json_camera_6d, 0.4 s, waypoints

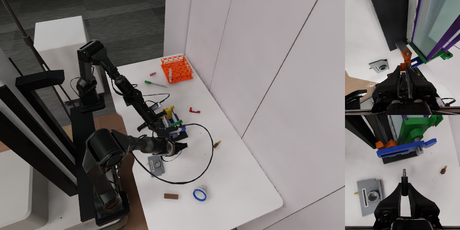R 3 167 993, 22 23 95, 96 -24 -17, 15. L -60 84 1033, 54 77 32, 84 -53 -14, 13. Camera 959, 0 -63 -78
{"right": {"position": [0.003, 0.167, 0.993], "rotation": [-0.189, -0.943, 0.275, 0.956, -0.241, -0.167], "gripper": 0.015}, "left": {"position": [-0.060, 0.084, 1.033], "rotation": [-0.064, -0.347, 0.936, 0.836, -0.530, -0.139], "gripper": 0.013}}

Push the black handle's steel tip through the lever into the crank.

{"right": {"position": [-0.017, 0.138, 0.995], "rotation": [-0.479, -0.836, 0.269, 0.845, -0.522, -0.116], "gripper": 0.000}, "left": {"position": [-0.060, 0.084, 1.032], "rotation": [-0.063, -0.349, 0.935, 0.836, -0.529, -0.141], "gripper": 0.000}}
